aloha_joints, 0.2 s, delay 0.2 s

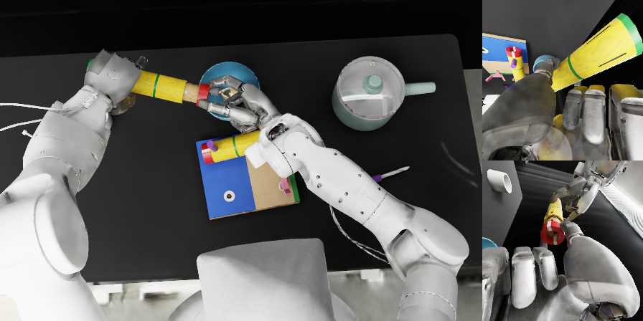R joints 56 -28 30 85 -44 -18 -19, 557 55 213, 18 98 -6, -77 18 62, 45, tips -59 -64 200, -56 -121 200, -30 -76 98, -10 -80 92, 9 -86 81. L joints 137 -14 -86 84 -53 -39 5, 605 203 233, 38 -2 -92, 87 -32 37, 45, tips -49 69 195, -50 126 196, -25 80 96, -5 82 91, 13 87 82. Camera 124 27 1283, 26 -3 -96, -11 -99 0
[2.398, -0.253, -1.504, 1.471, -0.921, -0.675, 0.084, 0.46, -0.049, 0.069, 0.195, -0.050, 0.126, 0.196, -0.025, 0.080, 0.096, -0.005, 0.082, 0.091, 0.013, 0.087, 0.082, 0.969, -0.483, 0.528, 1.484, -0.766, -0.311, -0.337, 0.48, -0.059, -0.064, 0.200, -0.056, -0.121, 0.200, -0.030, -0.076, 0.098, -0.010, -0.080, 0.092, 0.009, -0.086, 0.081]

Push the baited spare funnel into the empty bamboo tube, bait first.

[2.400, -0.264, -1.477, 1.482, -0.951, -0.660, 0.053, 0.37, -0.049, 0.069, 0.195, -0.050, 0.126, 0.196, -0.025, 0.080, 0.097, -0.005, 0.082, 0.091, 0.013, 0.087, 0.082, 0.977, -0.466, 0.523, 1.470, -0.771, -0.315, -0.340, 0.39, -0.059, -0.064, 0.200, -0.056, -0.121, 0.200, -0.030, -0.076, 0.098, -0.010, -0.080, 0.092, 0.009, -0.086, 0.081]
